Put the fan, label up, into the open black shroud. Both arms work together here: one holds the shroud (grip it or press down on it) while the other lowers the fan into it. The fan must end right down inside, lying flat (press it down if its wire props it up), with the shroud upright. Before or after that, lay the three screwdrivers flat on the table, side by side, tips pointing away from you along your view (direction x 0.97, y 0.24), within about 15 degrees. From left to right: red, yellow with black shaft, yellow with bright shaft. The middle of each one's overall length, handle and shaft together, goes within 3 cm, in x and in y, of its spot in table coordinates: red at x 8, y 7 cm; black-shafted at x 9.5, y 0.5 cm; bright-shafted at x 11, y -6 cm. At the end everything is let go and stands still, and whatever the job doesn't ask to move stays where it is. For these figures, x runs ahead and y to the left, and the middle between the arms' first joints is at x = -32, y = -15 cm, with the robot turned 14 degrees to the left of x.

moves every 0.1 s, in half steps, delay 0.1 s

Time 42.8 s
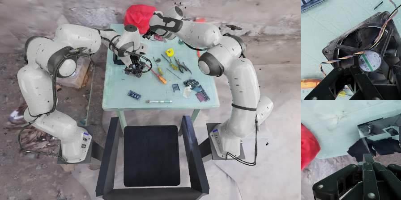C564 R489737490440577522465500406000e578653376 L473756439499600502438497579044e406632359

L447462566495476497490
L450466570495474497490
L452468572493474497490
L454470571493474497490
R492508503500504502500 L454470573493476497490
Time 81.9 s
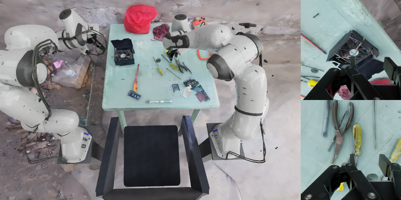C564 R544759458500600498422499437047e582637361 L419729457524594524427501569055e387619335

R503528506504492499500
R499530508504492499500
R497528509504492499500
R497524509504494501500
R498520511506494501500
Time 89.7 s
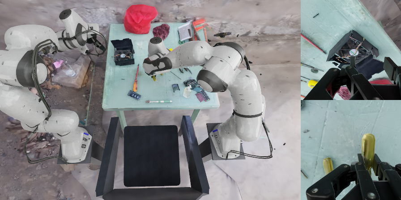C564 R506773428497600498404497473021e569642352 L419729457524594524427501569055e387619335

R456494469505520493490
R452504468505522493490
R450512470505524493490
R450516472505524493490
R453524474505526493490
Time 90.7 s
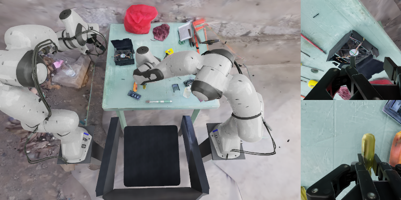C564 R490777414499600498400499493021e561647346 L419729457524594524427501569055e387619335

R491526504504508497490
R489522504504506499490
R489522504504506499490
R489522506504506501490
R489522506504506501490
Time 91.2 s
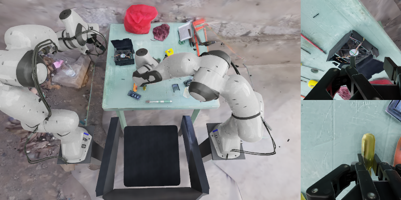C564 R490781414501600498400501494021e559649347 L419729457524594524427501569055e387619335

R489516508504506501490
R489512508504506501490
R488506510504506501490
R488504510505506503490
R490504510505506503490
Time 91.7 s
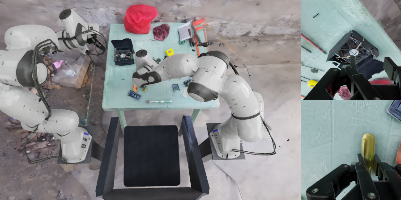C564 R490783414501600498400501494021e559650347 L419729457524594524427501569055e387619335

R492504510504506501490
R493504507504504501490
R495504505
R496502503
hold
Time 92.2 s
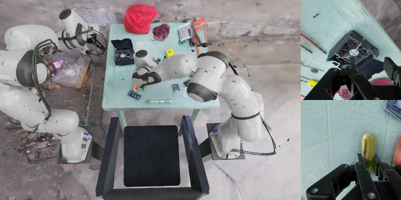C564 R488783415500600499400500496021e558651347 L419729457524594524427501569055e387619335

hold
hold
hold
R502498500500500498526
R502500500500500498526
R502500500500500498525
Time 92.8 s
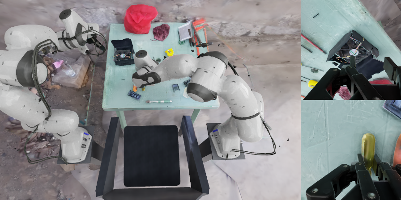C564 R488784415500600500400500497025e558651347 L419729457524594524427501569055e387619335

R504500499500500498516
R504500499500500498508
hold
hold
hold
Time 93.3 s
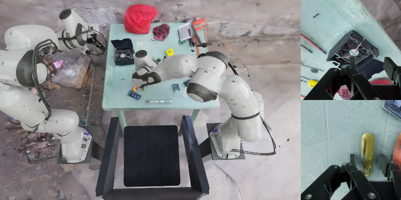C564 R488783415500600500400500497046e558651347 L419729457524594524427501569055e387619335

hold
hold
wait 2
R500484500
R500470500
R512454510500494500508
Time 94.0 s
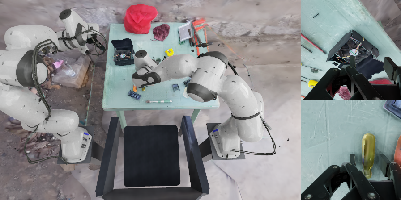C564 R488783415500600500400500497046e558651347 L419729457524594524427501569055e387619335

R524438520500490500508
R545438537498484502505
R561442548498478502500
R572452550496476503500
R582464550496476503500
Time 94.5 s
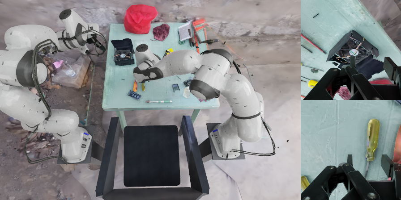C564 R492776422501600501400501491055e561648349 L419729457524594524427501569055e387619335

R584470548496476503500
R582474546496476503500
R582480546496476503500
R582482548496474503500
R577486543496474503500
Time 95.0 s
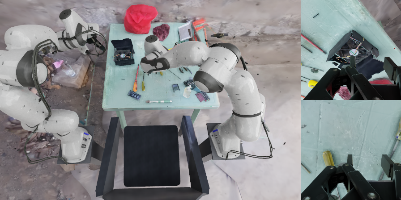C564 R505772434501600501402502480055e567645354 L419729457524594524427501569055e387619335

R575496543496470503500
R568504539496470503500
R551504523497474505500
R537518514499480504500
R523530506499484504500
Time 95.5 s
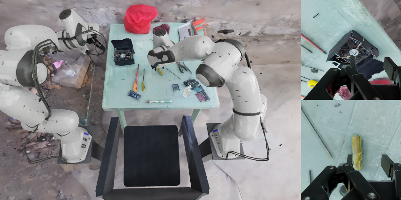C564 R518773445502600500405502468055e571645359 L419729457524594524427501569055e387619335

R514532501501486504500
R507536503501488506500
R502536502503492506500
R498534502503492506500
R498530500503494506500
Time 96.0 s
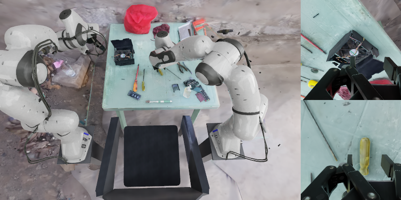C564 R521778445503600499407502464055e571646362 L419729457524594524427501569055e387619335

R496526501501494506500
R496518503501494508500
R497518505501494508500
R495518505501494508500
R494518503501496508500
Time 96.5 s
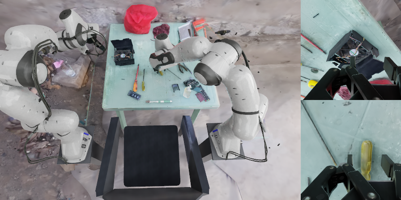C564 R521781445503600499407503464055e570648363 L419729457524594524427501569055e387619335

R492514503501496508500
R492510503503496508500
R491506504501496508500
R491504504501496508500
R492504503501496508500
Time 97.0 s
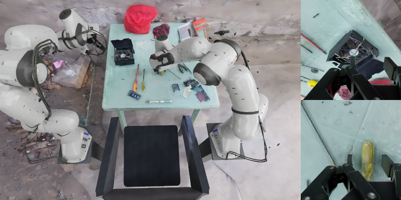C564 R522783445503600499407503463055e570649363 L419729457524594524427501569055e387619335

R494504503501496506500
R498504500
hold
hold
hold
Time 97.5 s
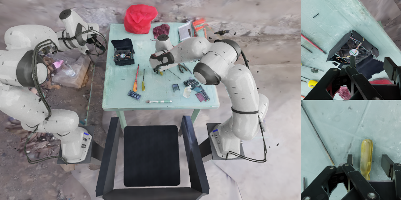C564 R520784446500600499408500462055e570649364 L419729457524594524427501569055e387619335

hold
hold
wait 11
R500498500500500500460
R500498500500500500460
R500500500500500500460
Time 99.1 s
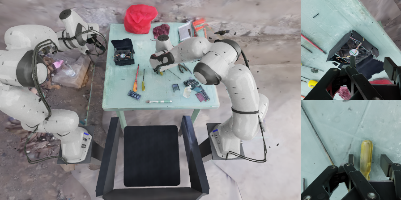C564 R521784445500600499408500462046e570649364 L419729457524594524427501569055e387619335

R500500500500500500460
R502500500500500500468
R500500500500500500477
R500500500500500500481
R500500500500500500481
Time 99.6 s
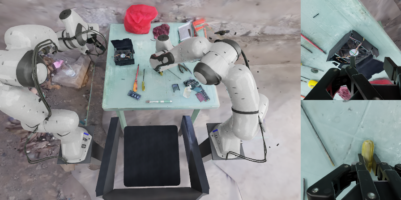C564 R521784445500600499408500462019e570649364 L419729457524594524427501569055e387619335

R500500500500500500481
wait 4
R500484500
R500468500
R494450487500504500490
R491438475500508500490
R480442447500518498490
R474450425497526496490
R476464421497528494490
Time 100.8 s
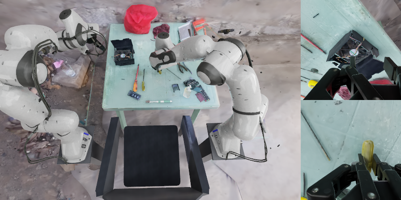C564 R517776442497600500406497465019e572644360 L419729457524594524427501569055e387619335

R475478417499528492490
R475488417499528492490
R473492416501528492490
R483494442501522494490
R482500444503522493490
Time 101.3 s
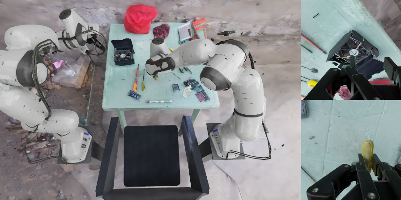C564 R509773426498600498402497479019e572640352 L419729457524594524427501569055e387619335

R482504444503526495490
R480508447503526495490
R479516451503526495490
R483522460503524495490
R488520476506522497490
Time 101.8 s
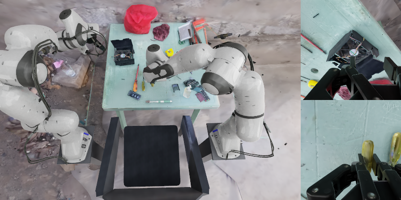C564 R504774414499600498400499492019e570639348 L419729457524594524427501569055e387619335

R494526489504516497490
R496530501504510497490
R497532507504508497490
R496534509504506497490
R493534507504506497490
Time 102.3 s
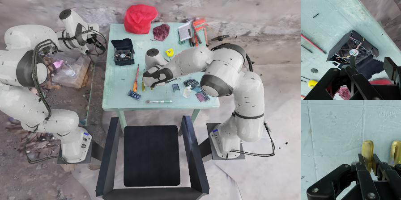C564 R504777411500600499400499497019e569639346 L419729457524594524427501569055e387619335

R491534506502506500490
R489532506502506500490
R489532506
R489526506
R489520508
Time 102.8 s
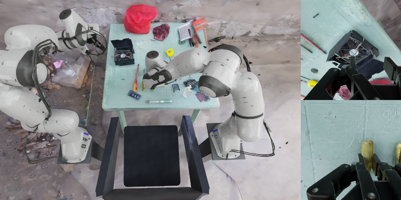C564 R504781411500600499400500498019e567641347 L419729457524594524427501569055e387619335

R489514508
R487512508
R487512508
R489510508
R489508508
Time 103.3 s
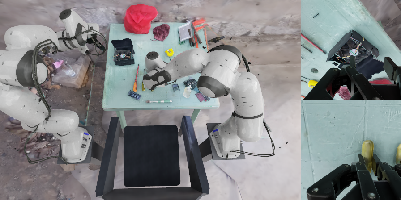C564 R504782411500600500400500499019e567642347 L419729457524594524427501569055e387619335

R491506508
R495502507
R497500505
hold
hold
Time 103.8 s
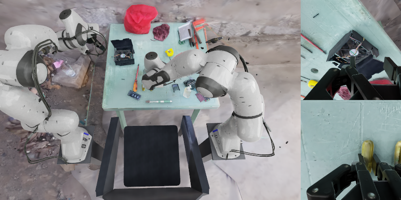C564 R502784412500600500400500500019e565643348 L419729457524594524427501569055e387619335

R504498497
R503498495
R503498495
R503498495
R503498495
R503498495
R503498495
R503498495
R503498495
R503498495
R503498495
R503498495
R504498497
R504498497500500500525
R504498497500500500525
R502498498500500500525
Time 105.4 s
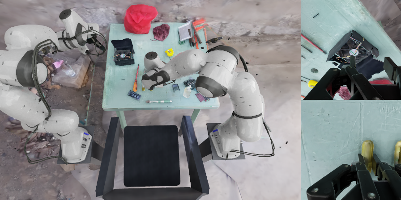C564 R503784412500600500400500500024e565643348 L419729457524594524427501569055e387619335

R502498500500500500516
R502498502500500500508
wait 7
R500486502
R500470502
R508440501
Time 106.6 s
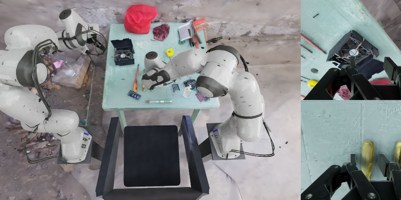C564 R503783412500600499400500501044e566642348 L419729457524594524427501569055e387619335

R518414501
R542392498
R564378495
R587378488
R601382484
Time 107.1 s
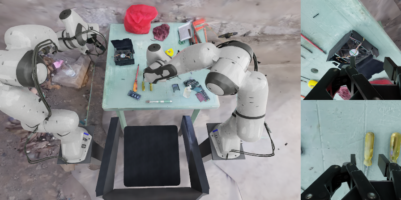C564 R507768413500600499400500500044e575634345 L419729457524594524427501569055e387619335

R610390480
R616396477
R614402477
R612404478
R600412480
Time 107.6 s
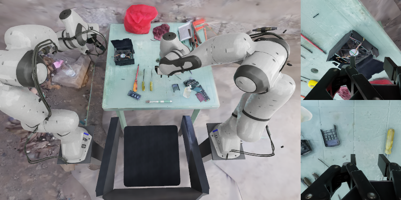C564 R527748413501600499400501499044e597622339 L419729457524594524427501569055e387619335

R593420483
R577434488
R563444491
R546460494
R532472498
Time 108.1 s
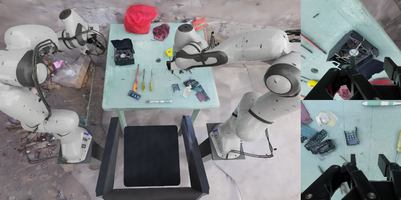C564 R543734410500600498400500499044e617618333 L419729457524594524427501569055e387619335

R516486501
R509494504
R503500506
R501500508
R500500510
